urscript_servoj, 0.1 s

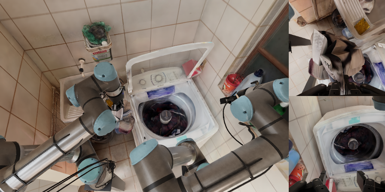R joints 27 -129 108 -77 -65 -69, 323 -395 1084, 43 7 -90, -15 99 1, 62. L joints 38 -120 107 -84 -86 47, 307 158 1036, 13 -5 -99, 98 -15 14, 9. Camera -105 14 1737, 56 2 -83, 4 -100 0
servoj([0.4781, -2.2569, 1.8779, -1.3454, -1.1426, -1.2075]) # right
rq_move(74) # right
servoj([0.6695, -2.0907, 1.8712, -1.4713, -1.4994, 0.8283]) # left
rq_move(228) # left

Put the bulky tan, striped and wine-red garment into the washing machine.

rq_move(73) # right
servoj([0.6110, -2.1169, 1.8868, -1.4636, -1.4877, 0.7995]) # left
rq_move(255) # left
